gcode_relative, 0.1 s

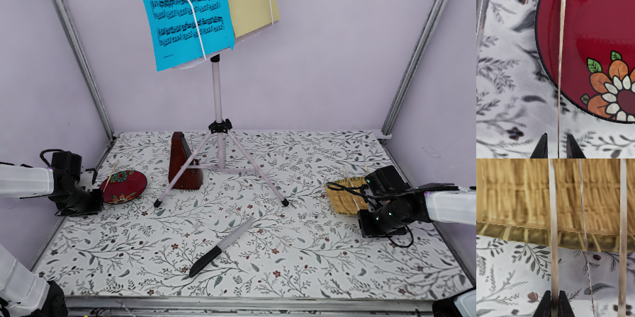R 258 -331 35, 38 -1 -93, 2 -100 1, 4. L 329 456 31, 43 7 -90, 16 -99 0, 17. Camera -177 8 663, 76 2 -65, 2 -100 -2

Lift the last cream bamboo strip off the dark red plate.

T1 G91 G1 X0.0 Y-0.3 Z-0.2 A0.1 B0.0 C-0.3 S0.0
T2 G91 G1 X0.6 Y0.9 Z0.4 A0.0 B-0.2 C0.1 S15.9
